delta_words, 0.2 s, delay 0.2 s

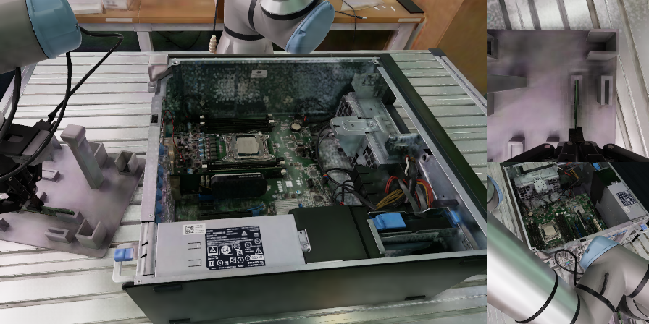R -313 465 281, 0 100 1, -16 1 -99, 2. Camera 505, 5 77 64, 100 -7 0

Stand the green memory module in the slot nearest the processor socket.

R right 5 up 43 ccw 3 close 2
